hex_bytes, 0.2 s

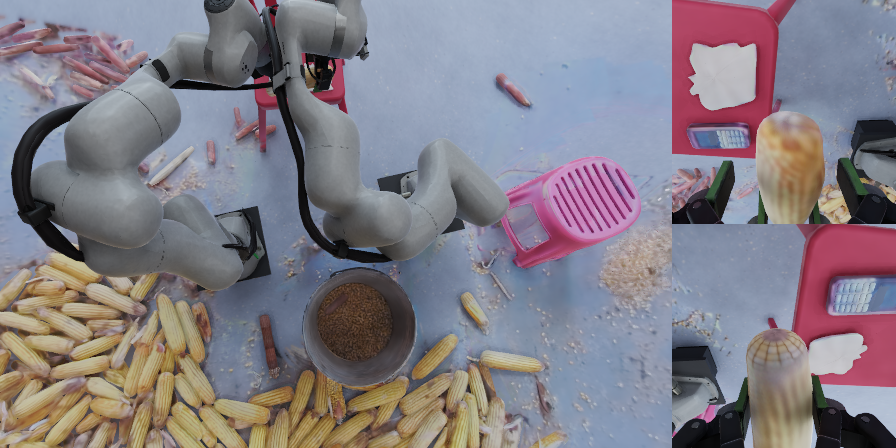R -137 967 600, 26 96 6, -21 0 98, 52. L -63 957 619, -25 97 -6, 23 0 -97, 91. Camera 1388, 0 98 21, 100 0 0

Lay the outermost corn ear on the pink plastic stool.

80A7FF802800800800DE0800800800800800800001
